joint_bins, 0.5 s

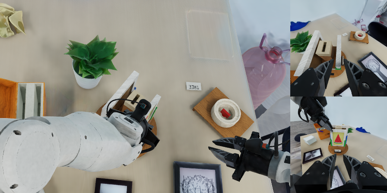R joints -90 37 50 -128 84 -26 23, 336 -217 232, 50 70 -51, 82 -57 1, 19. L joints 129 74 -123 -123 -147 -2 18, 418 -11 227, 51 -40 -77, -61 -79 1, 28. Camera 11 193 1170, 45 -21 -87, -9 -98 19

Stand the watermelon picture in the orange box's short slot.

128 128 128 128 128 128 128 65 134 132 128 133 129 126 128 89
